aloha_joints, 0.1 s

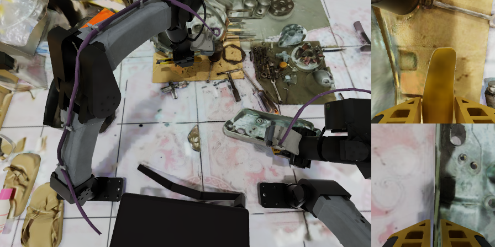R joints -1 49 27 -57 -21 -75, 140 -253 74, 18 35 -92, 96 -26 9, 5. L joints -32 141 128 -63 4 54, 451 21 72, 17 -19 -97, -98 -9 -15, 26. Camera 53 5 570, 29 3 -96, 3 -100 -2
[-0.550, 2.461, 2.233, -1.097, 0.073, 0.939, 0.28, -0.012, 0.855, 0.473, -0.997, -0.362, -1.304, 0.05]

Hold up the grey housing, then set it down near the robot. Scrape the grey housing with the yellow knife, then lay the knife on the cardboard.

[-0.567, 2.525, 2.214, -1.074, 0.029, 0.940, 0.00, -0.016, 0.898, 0.411, -0.998, -0.413, -1.329, 0.00]
